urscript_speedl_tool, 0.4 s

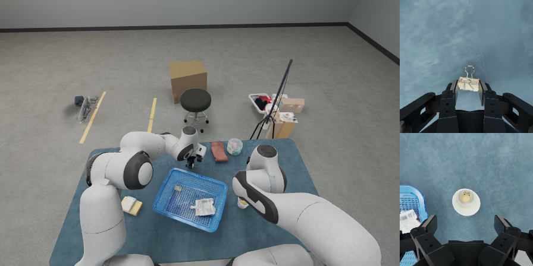R 238 889 390, 0 100 0, 95 0 -32, 85. L -51 1053 627, 0 100 0, -30 0 -95, 30. Camera 1082, 0 77 64, 100 0 0

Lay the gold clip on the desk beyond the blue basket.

speedl(in_tool([0.000, 0.000, 0.000, 0.00, 0.00, 0.00]), a=5) # right
rq_move(0) # right
speedl(in_tool([-0.002, -0.001, 0.000, -0.02, 0.01, 0.00]), a=5) # left
rq_move(122) # left
